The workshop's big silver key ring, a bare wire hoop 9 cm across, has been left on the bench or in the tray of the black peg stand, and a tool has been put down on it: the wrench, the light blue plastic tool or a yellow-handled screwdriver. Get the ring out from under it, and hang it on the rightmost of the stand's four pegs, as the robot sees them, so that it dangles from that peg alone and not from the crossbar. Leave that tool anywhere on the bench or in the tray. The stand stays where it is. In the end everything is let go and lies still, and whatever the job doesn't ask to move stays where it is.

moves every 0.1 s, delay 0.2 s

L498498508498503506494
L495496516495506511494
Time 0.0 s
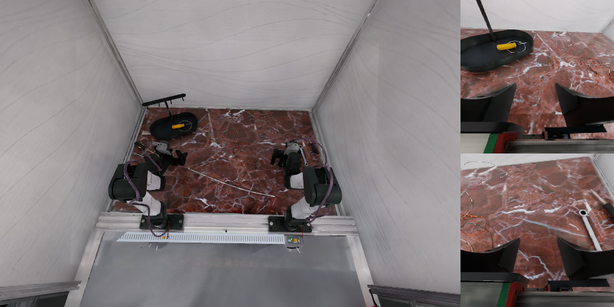C559 R576729387502536593600503496089 L434718386534515593593484468089

L491491530492511520485
L488483540491515526489
L487487540487517531482
L488498534483519533488
L488508528479519534482
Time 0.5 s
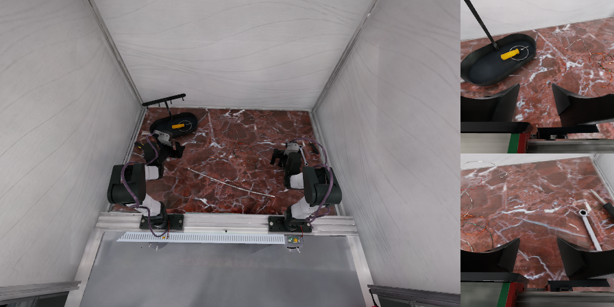C559 R576729387502536593600503496089 L431713398538525589592499461072

L488517525476519534489
L489521523476519534486
L487520522477519535492
L488521522478520535490
L487522522479520535495
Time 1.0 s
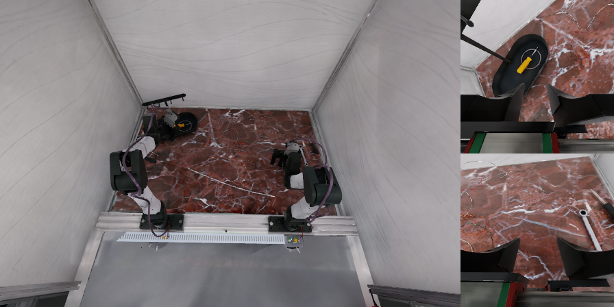C559 R576729387502536593600503496089 L426709416538554575577526442048

L486527521479519535500
L485530519479519535500
L486528515481517532500
L487524510483515528500
L490515499487510519500
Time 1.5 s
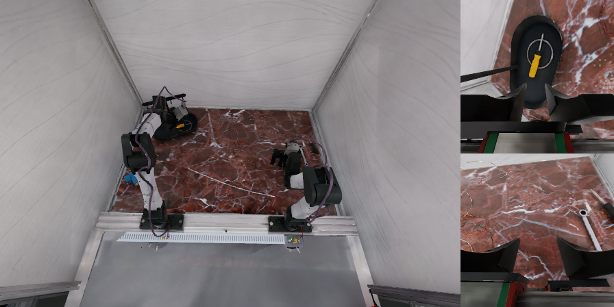C559 R576729387502536593600503496089 L422716431525580555548539422041

L493506494491506512500
L496500491495504506500
L499497495497502504500
L500496498499502502500
L501495499
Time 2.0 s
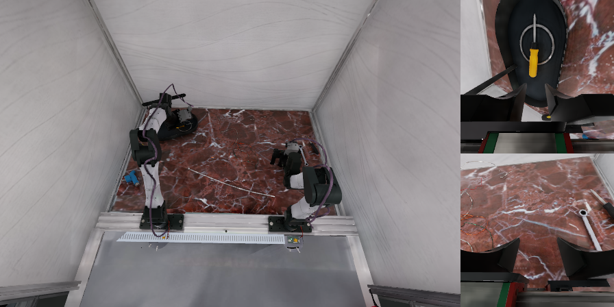C559 R576729387502536593600503496089 L419722433514589543533537413041

L502495500
L502496501
L502498500
hold
hold
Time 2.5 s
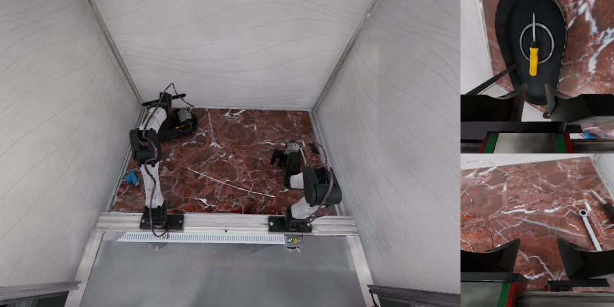C559 R576729387502536593600503496089 L419721432513590542531537412041

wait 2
L501510508498501499500
L502520516497503499500
L504527521497503499500
L505534517496504498500
L506531509495503498500
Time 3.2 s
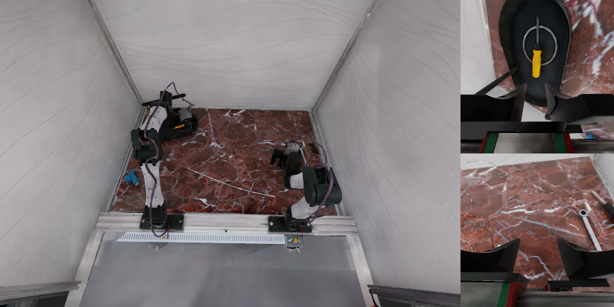C559 R576729387502536593600503496089 L419722436513590542530537412041

L507522507497503498500
L507514506
L507510505
L506507504
L505506504
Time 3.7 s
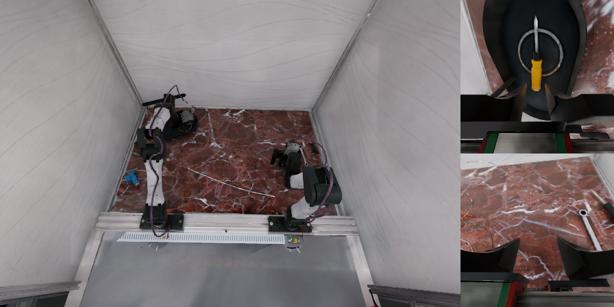C559 R576729387502536593600503496089 L419732440513592538528533410041

L504504503
L505504503
L505504503
L505504503
L504504503501501498490
L503503503501500498490
L502501503501500499488
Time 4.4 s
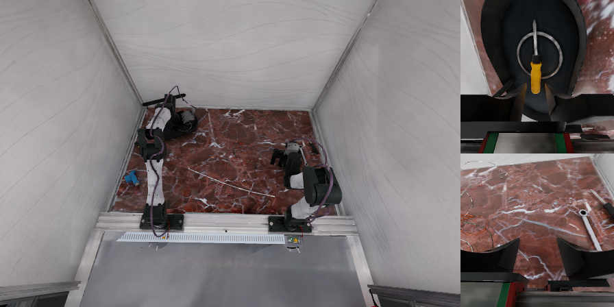C559 R576729387502536593600503496089 L420733440514592537527533410040

L501502502501500499495
L500502501500500500470
L500501501500500500473
L499501500500500500480
L499500500500500500480
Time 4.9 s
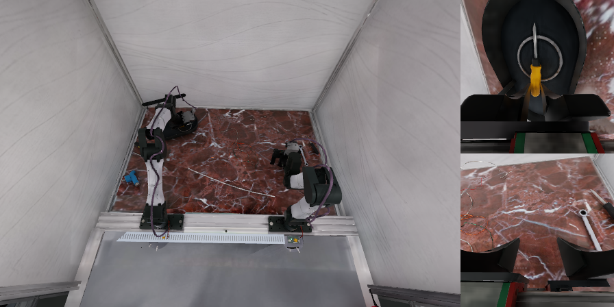C559 R576729387502536593600503496089 L421734441516591538527533410021

L499500500500500500480
L501484493
L504467487
L505452481
L507436475
L509426469501499500490
L510422465501498499490
L513438450496496498490
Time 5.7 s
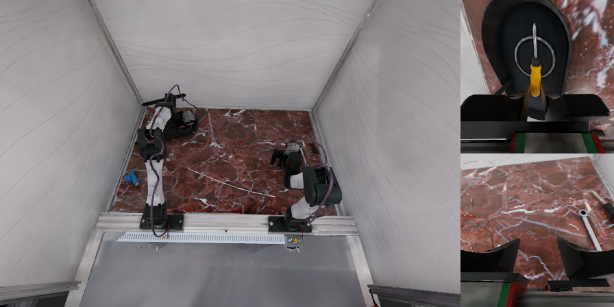C559 R576729387502536593600503496089 L423729437516592535526530408021

L515460435490494496490
L517486425484492495490
L518501424482491494490
L515516439483491494490
L511526451484491494490
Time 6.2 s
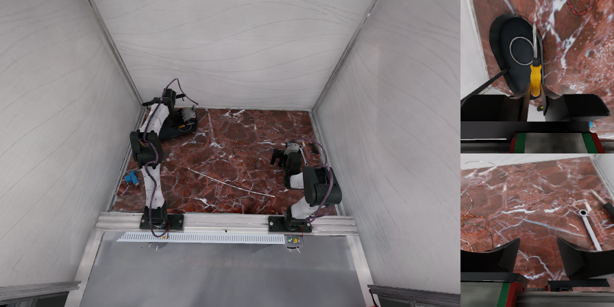C559 R576729387502536593600503496089 L429713421518594530528524407021

L507532465487491494490
L505537473488491494490
L503531484493493495490
L502528491496494497490
L501525494497495498490
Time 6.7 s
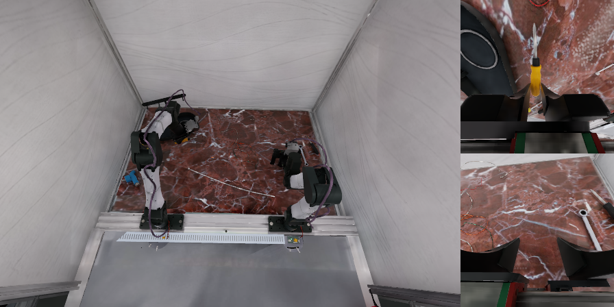C559 R576729387502536593600503496089 L432726406522597513535504406021

L500523493497496499490
L499517493498496499490
L498512493498497499490
L498508492498497499490
L498505492497497499490
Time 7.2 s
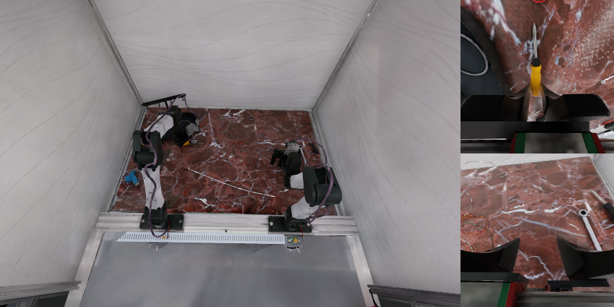C559 R576729387502536593600503496089 L433733406523596513537503407021

L499505491497497499522
L499505490496497499522
L499505490496497499521
L499504490496497500500
L499503492497498500500
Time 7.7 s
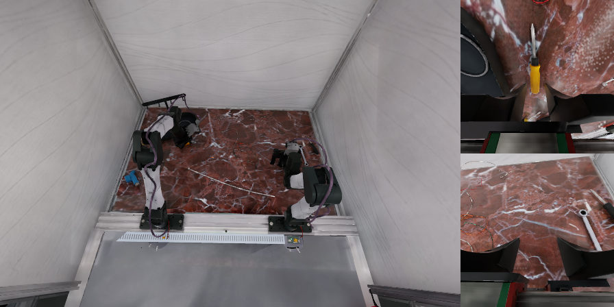C559 R576729387502536593600503496089 L433734406524596513537504407041

L499501495
L499499497
L499498498
L499498499
hold
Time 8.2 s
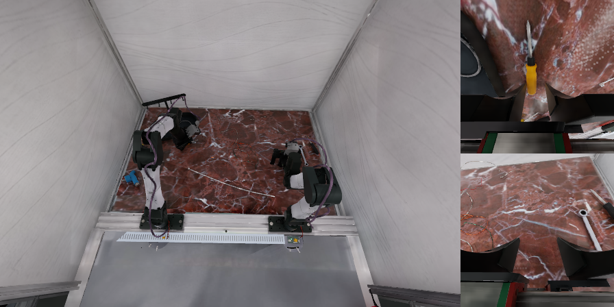C559 R576729387502536593600503496089 L433735404524596512539501408042

hold
hold
hold
hold
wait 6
L499485502
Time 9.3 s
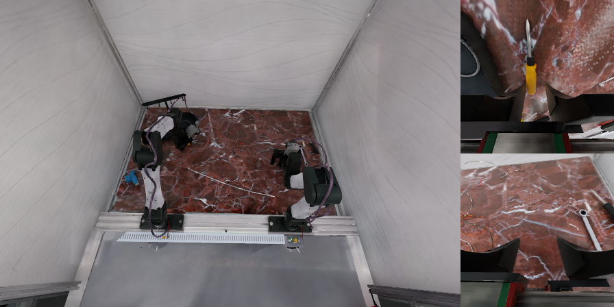C559 R576729387502536593600503496089 L433735404524597511539501408042

L499472503
L499457505
L499445509
L497454511506495498500
L495467510508489497500
L493478514511480494495
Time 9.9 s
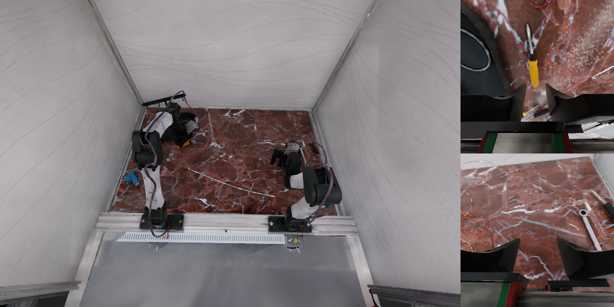C559 R576729387502536593600503496089 L433726405524596511539501408042

L492483520514472491495
L493485528518468489492
L494483534522466488500
L494480540524465488494
L494478543526464488500
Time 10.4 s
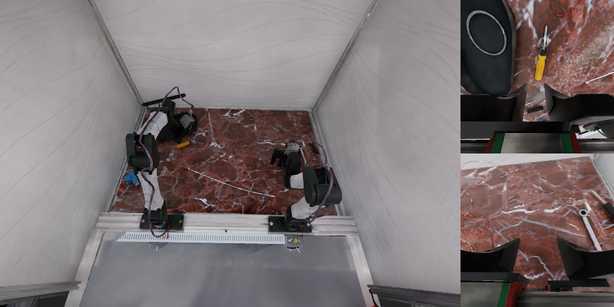C559 R576729387502536593600503496089 L430721407524594525561506421035

L492479545527463489495
L489481544527463489500
L487483545527462490500
L486483546528462490500
L485485545529461490500
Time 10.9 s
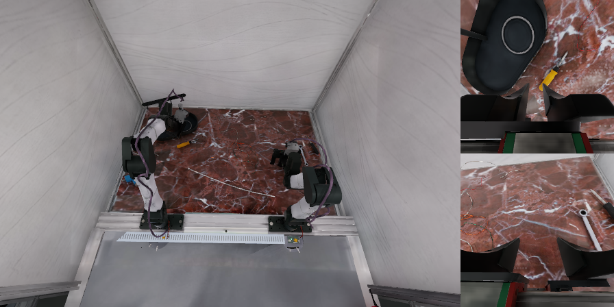C559 R576729387502536593600503496089 L429720414519583552587509452029

L486486544529461490500
L488486544530461490500
L488486544531461490500
L492490541528465491500
L492496535525469492500
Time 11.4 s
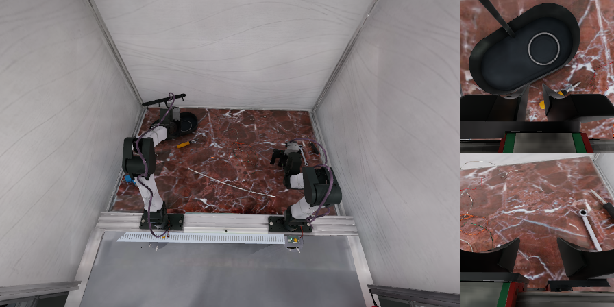C559 R576729387502536593600503496089 L424723423500569572600506495029

L493499527518478495500
L494499518513485497500
L496496514510491499500
L498495512508494500500
L499498510507495500500
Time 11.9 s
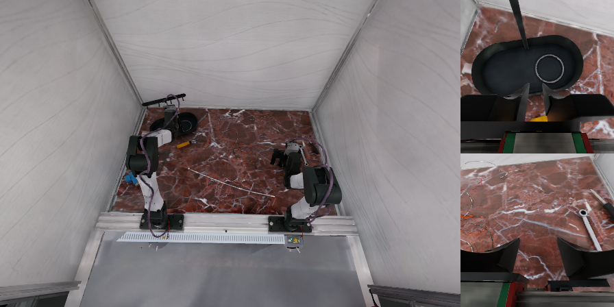C559 R576729387502536593600503496089 L422723430483556581598497522029

L499499509506496501500
L500500508505497501500
L500501506503498501500
L500499504
L500498502
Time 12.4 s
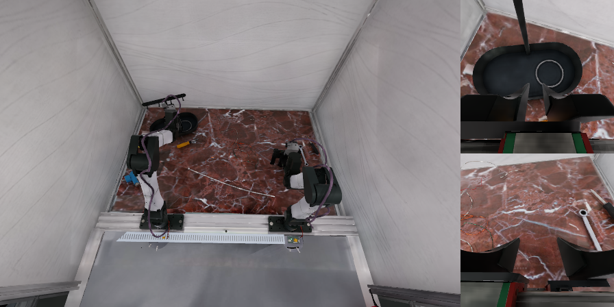C559 R576729387502536593600503496089 L422722432480552583597496526029

L500497502
hold
hold
hold
L498507508501500500500
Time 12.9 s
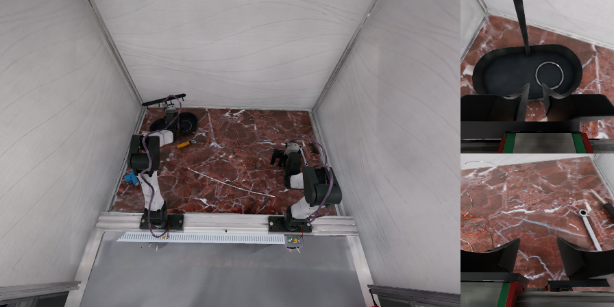C559 R576729387502536593600503496089 L422722433479551584596496527029

L496515516503499502500
L495520522503499502500
L493518526503500501500
L493506525504500501500
L494496524506500501500
L495493518506501501500
L494496513504501501500
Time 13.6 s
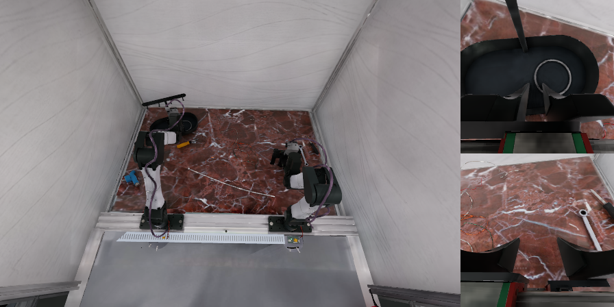C559 R576729387502536593600503496089 L422734438478552582596497527029

L494497509503501501500
L494497507
L494497506
L494497505
L494497505
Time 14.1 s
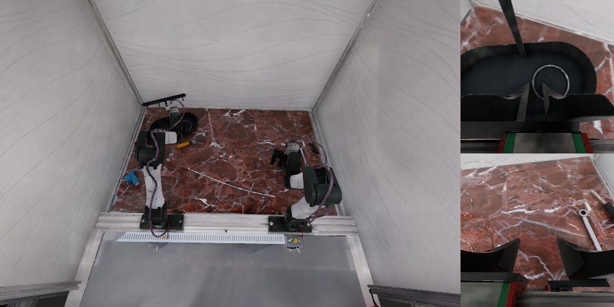C559 R576729387502536593600503496089 L422734440478549584596496527029

L494497505
L495497504
L496497504
L498497502500501501472
L501497502500501500472
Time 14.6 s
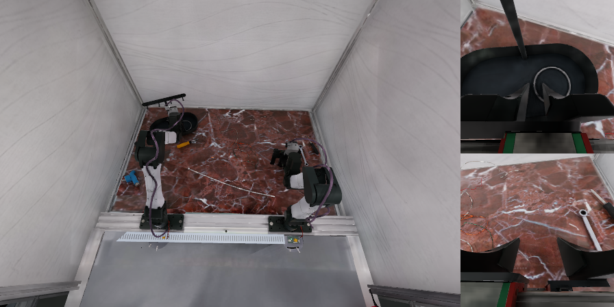C559 R576729387502536593600503496089 L421734441478548585596496528029

L502498501500501500484
hold
hold
hold
hold
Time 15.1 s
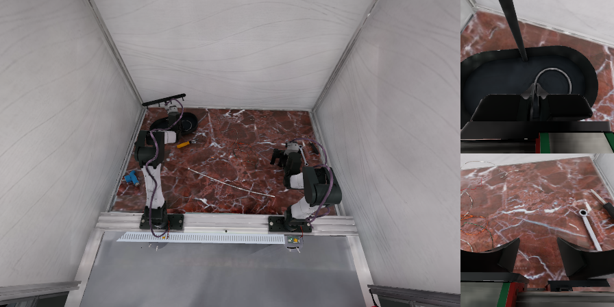C559 R576729387502536593600503496089 L421733442478548585596496526004

hold
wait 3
L500485498
L501471496
L502455492
L503441488
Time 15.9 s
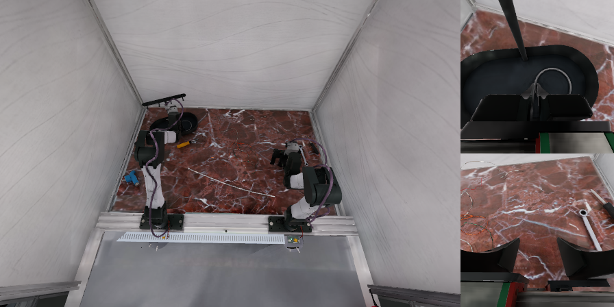C559 R576729387502536593600503496089 L421733441478549585596497526004

L506440490508496496497
L509448493514492493497
L511463492521486486497
L515478487524482481497
L517481485528479478497
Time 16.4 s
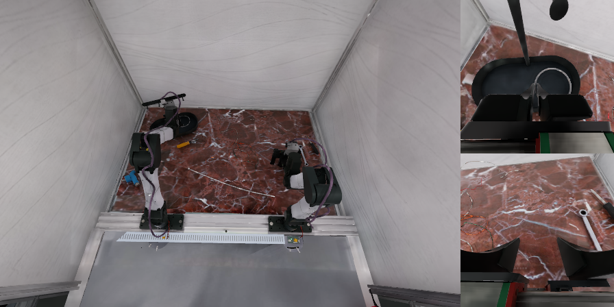C559 R576729387502536593600503496089 L421719439477546586595493529004

L515470489533477476497
L513457493538475475497
L510451493541474474497
L509451491541473473497
L508455489540473473497
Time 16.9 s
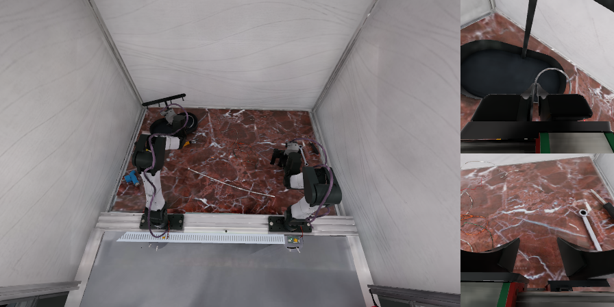C559 R576729387502536593600503496089 L428720435467531589583466543004

L507461490539473473497
L505470490537474473497
L502483493534474473497
L501489497533474473497
L501485504534474473497
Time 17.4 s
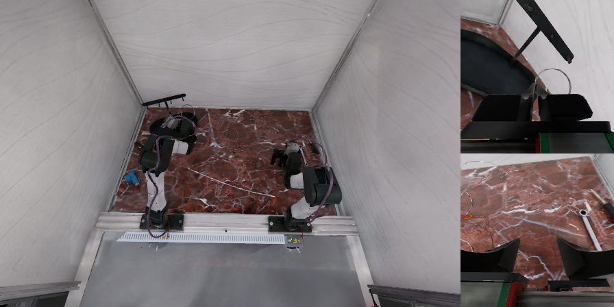C559 R576729387502536593600503496089 L434707434448506585556428540004

L502482508535475473497
L501485506531478476497
L500490503526481479497
L498497497516487486497
L498501495509492491497
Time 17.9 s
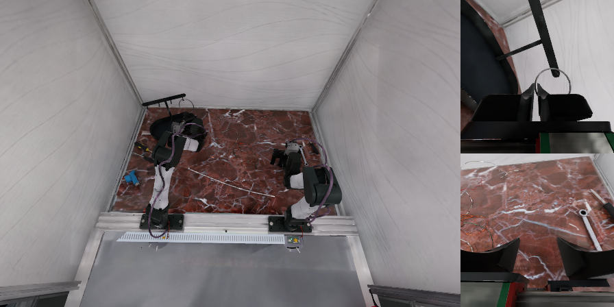C559 R576729387502536593600503496089 L437702439427495568524405519004

L499504494504496495497
L501505495502498497497
L503505497
L503505497
L504505498
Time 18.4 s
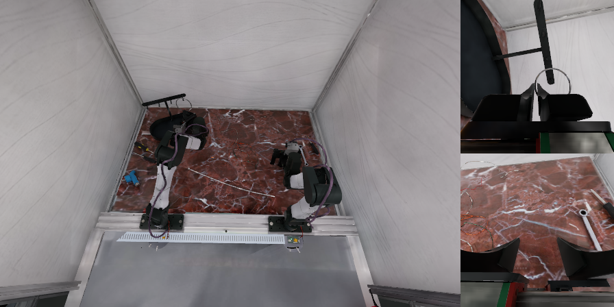C559 R576729387502536593600503496089 L435701439420495560513401510004

L503506498
L502506499
L500506499
L499506500
L499505500
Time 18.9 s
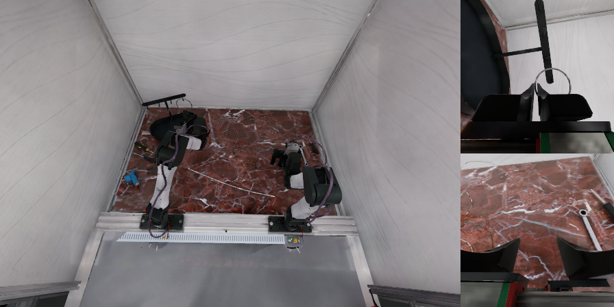C559 R576729387502536593600503496089 L436701438420496560511401508004

L499505499
L499504499
L499503499
L499502499
hold
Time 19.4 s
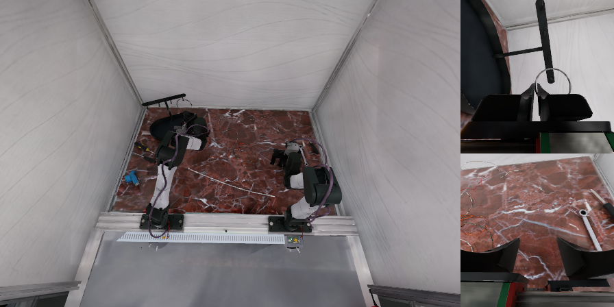C559 R576729387502536593600503496089 L436701438420496560512401509004

hold
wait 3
L498500507
L495502513
L493504524
L490503533
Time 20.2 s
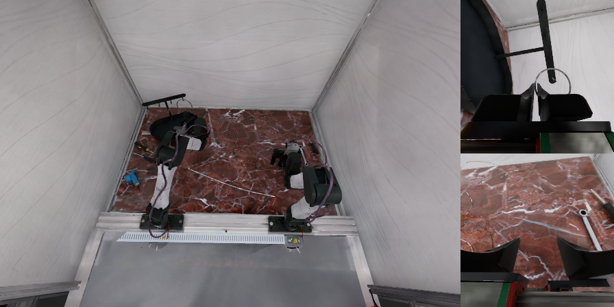C559 R576729387502536593600503496089 L436703438420496560512401510004

L488504531
L489507524
L494508515
L499506510503501499497
L499502507
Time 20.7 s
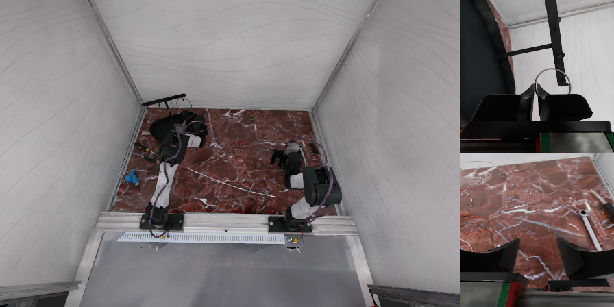C559 R576729387502536593600503496089 L434708446420497560513402512004

L499502506
L499501505
L499501505
L499501505
L499502505
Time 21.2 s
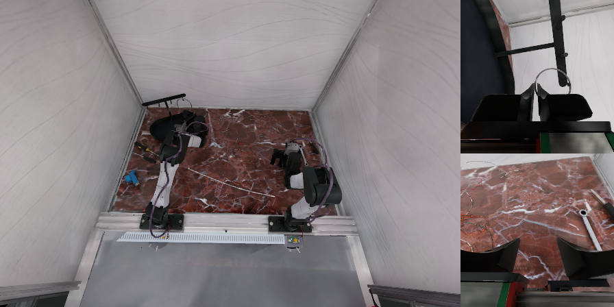C559 R576729387502536593600503496089 L434709447420496560512401510004

L499502505
L499501504
L499501503
hold
hold
hold
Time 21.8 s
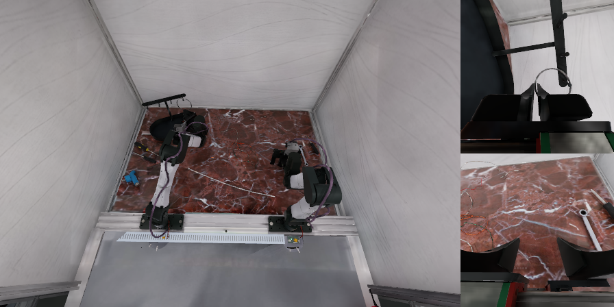C559 R576729387502536593600503496089 L433709448420496560511401508004

hold
L500501500499500501521
L500501499499500501521
L500501499499500501519
L499496499
L499493499
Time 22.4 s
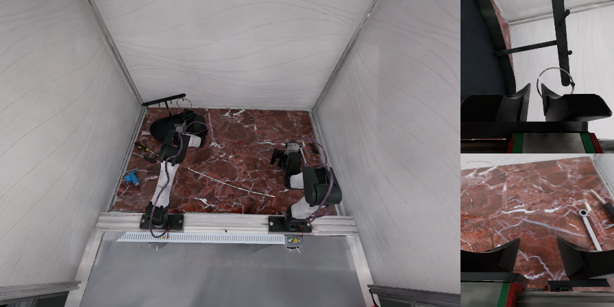C559 R576729387502536593600503496089 L434710448421496561513401511023

L499493499503499499500
L499493499503499498500
L501492495503499498500
L503492491503499498500
L509488480503501498500
L514484470503503498500
L520474461504506498500
L527459459508509497500
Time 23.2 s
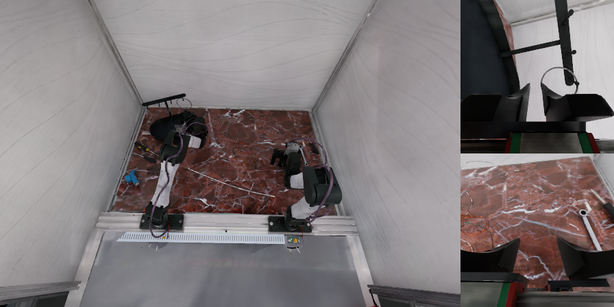C559 R576729387502536593600503496089 L433713446421497561515402515024

L527455463509509496500
L522459468509508496500
L514471480507505496500
L508481488505503497500
L506486494504502497500
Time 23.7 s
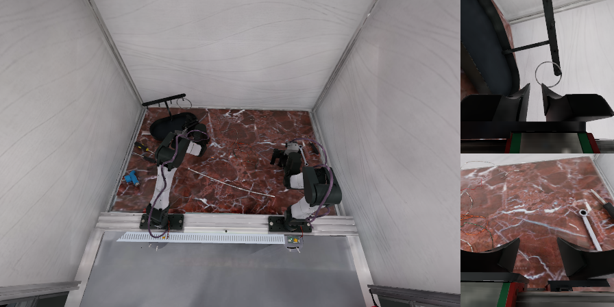C559 R576729387502536593600503496089 L440707433426497567515402513024

L505488495504502498500
L505488495504502498500
L505487495504502498500
L505487496504502498500
L505488497504502498500
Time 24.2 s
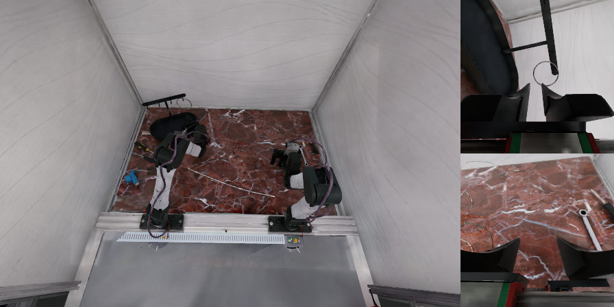C559 R576729387502536593600503496089 L440706431427497568515402512024

L503492499503501498500
hold
L499503500
L499504500
L499504500
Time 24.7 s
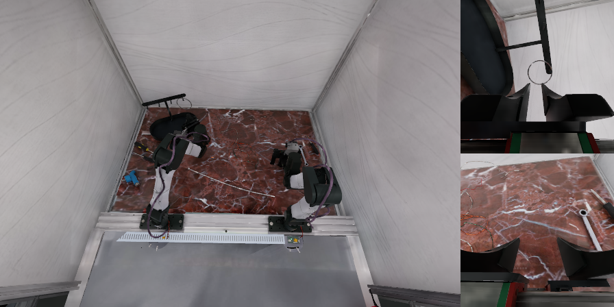C559 R576729387502536593600503496089 L442701431428496569513401507024

L499504501
L499503501
L500503501
L500503501
L500503501
L500503500
L500502500
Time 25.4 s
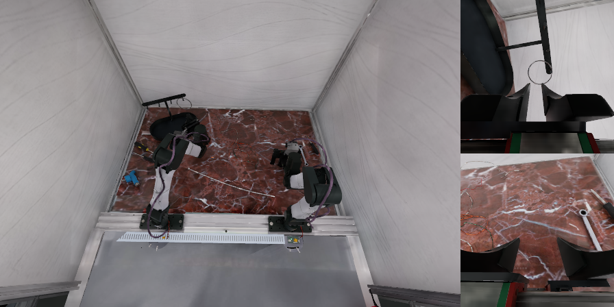C559 R576729387502536593600503496089 L442702430428496569513401507024

L500502500
L499502500
hold
hold
hold
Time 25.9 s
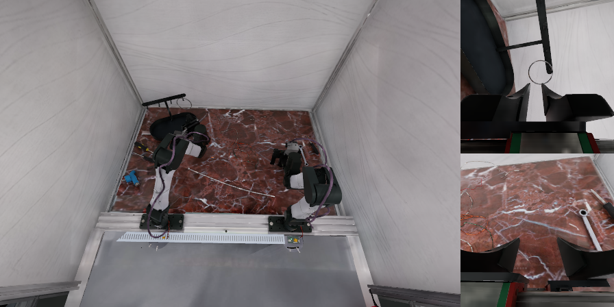C559 R576729387502536593600503496089 L442702430428496569513401508024

hold
hold
hold
hold
hold
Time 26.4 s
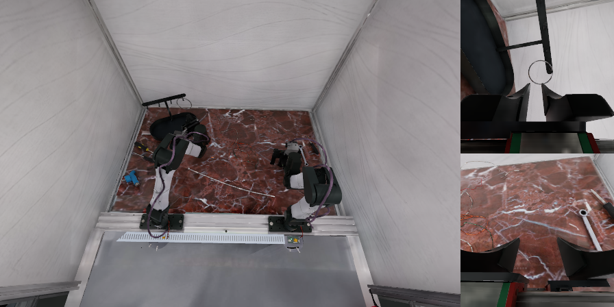C559 R576729387502536593600503496089 L442702430428496569513401508024

hold
hold
hold
hold
hold
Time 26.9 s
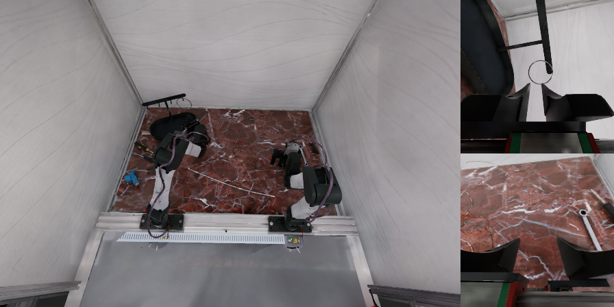C559 R576729387502536593600503496089 L442702430428496569513401508024

done
